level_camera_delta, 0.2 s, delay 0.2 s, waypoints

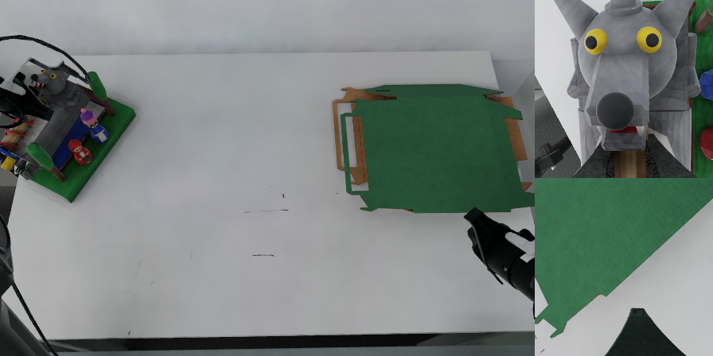R 296 671 220, -10 76 64, 67 53 -52, 0. L -419 702 468, 5 93 37, 88 13 -45, 18. Camera 850, -1 91 42, 100 1 0

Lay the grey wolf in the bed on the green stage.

R500503501498500501500 L504502508499499502482
